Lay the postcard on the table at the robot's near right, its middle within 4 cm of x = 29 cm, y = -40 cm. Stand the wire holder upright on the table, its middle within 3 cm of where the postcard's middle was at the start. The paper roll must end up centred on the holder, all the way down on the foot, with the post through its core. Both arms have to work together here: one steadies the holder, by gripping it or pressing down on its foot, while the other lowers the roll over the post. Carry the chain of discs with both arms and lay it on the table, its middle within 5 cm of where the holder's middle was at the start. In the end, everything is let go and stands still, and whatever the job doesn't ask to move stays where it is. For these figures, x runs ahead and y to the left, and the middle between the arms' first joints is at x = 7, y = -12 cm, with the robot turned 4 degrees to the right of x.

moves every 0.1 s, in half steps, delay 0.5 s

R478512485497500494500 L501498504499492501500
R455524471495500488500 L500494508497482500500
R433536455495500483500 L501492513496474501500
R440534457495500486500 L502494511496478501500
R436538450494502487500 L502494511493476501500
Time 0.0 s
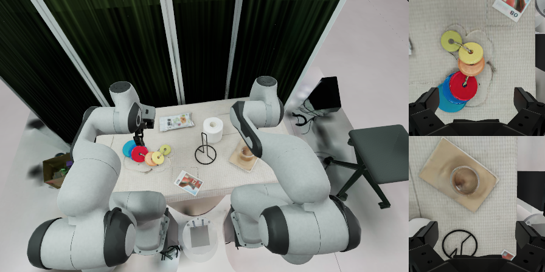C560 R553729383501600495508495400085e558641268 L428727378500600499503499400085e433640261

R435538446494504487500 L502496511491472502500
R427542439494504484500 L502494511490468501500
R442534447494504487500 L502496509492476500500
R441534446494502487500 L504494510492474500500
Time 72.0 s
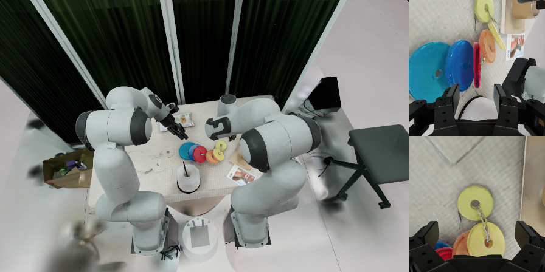C560 R524775405500600500585500448085e550635323 L471769401562567459557426464040e432645339

hold
hold
hold
hold
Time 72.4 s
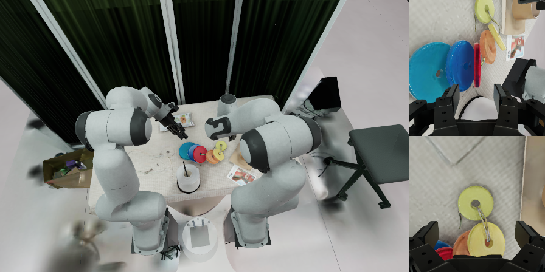C560 R524775405500600500585500448085e550635322 L471768402561568460557426464040e432644339

hold
hold
hold
hold
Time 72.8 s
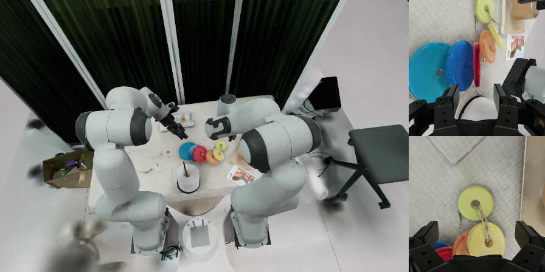C560 R524775405500600500585500448085e550635322 L471768402561568459557426464040e432644339

hold
hold
hold
hold
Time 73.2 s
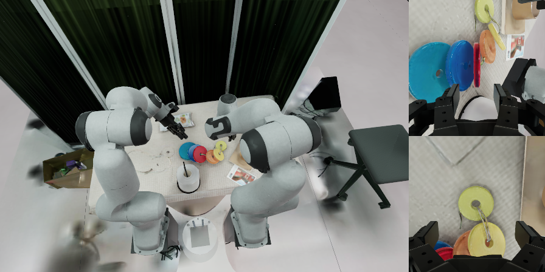C560 R524775406500600500585500448085e550635322 L471768402561568459557426464040e432644339

done
